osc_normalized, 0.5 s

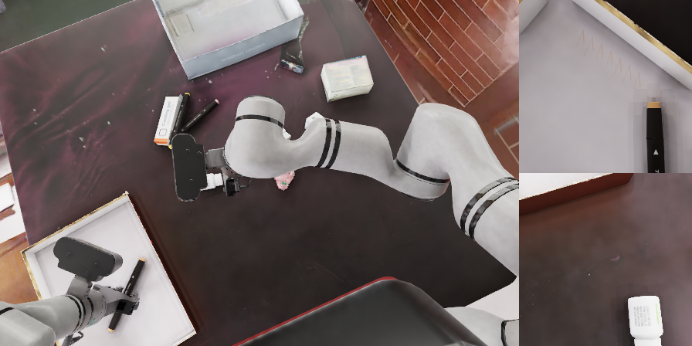R 367 -5 70, 20 16 -97, 96 -25 15, 53. L 228 277 24, 6 -5 -100, -69 -72 0, 30. Camera 156 1 751, 26 -10 -96, -40 -92 -1

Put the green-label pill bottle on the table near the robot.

[-0.010, 0.026, -0.006, -0.006, 0.007, 0.014, -0.64, -0.001, -0.002, 0.000, 0.000, 0.000, 0.000, 0.06]
